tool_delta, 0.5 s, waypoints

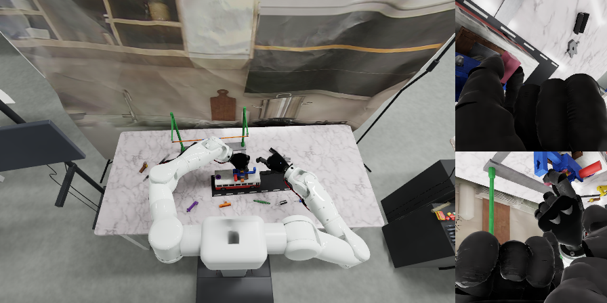R 145 1121 593, -72 69 -5, 28 23 -93, 45, tips -10 -132 203, -14 -177 193, -12 -132 120, 20 -127 119, 24 -145 107. L 52 1241 654, -1 100 1, 100 1 -1, 12, tips -6 147 204, -2 160 189, -15 134 118, 3 130 110, 11 131 104. Camera 1382, -2 85 52, 100 2 0

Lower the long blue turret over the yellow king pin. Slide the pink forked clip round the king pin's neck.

R529492501501505506502t500500500i500500500r500500500 L503498500500501500510t497497502i498503502r500500500
